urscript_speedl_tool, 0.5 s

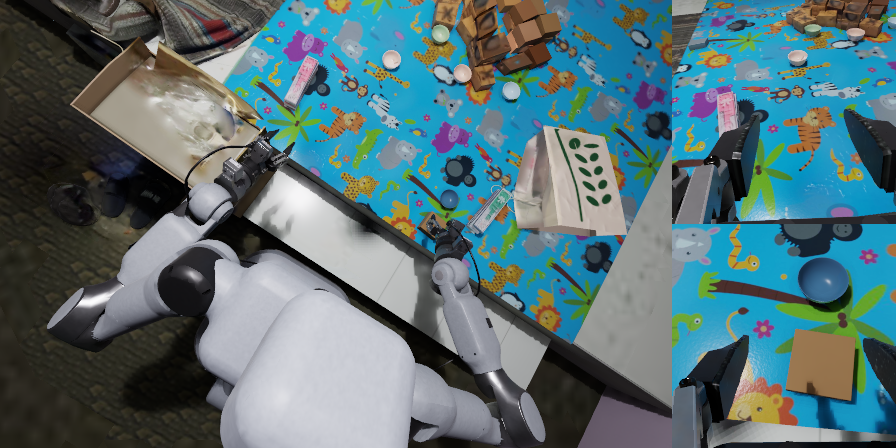R 499 1068 111, 30 78 55, 88 0 -48, 77. L -45 898 329, 55 43 71, 79 1 -62, 53. Camera 1253, 11 99 9, 99 -11 0

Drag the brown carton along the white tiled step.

speedl(in_tool([0.074, -0.027, -0.075, 0.09, 0.04, -0.12]), a=5) # right
rq_move(89) # right
speedl(in_tool([-0.018, -0.050, -0.025, 0.02, -0.07, -0.01]), a=5) # left
rq_move(123) # left
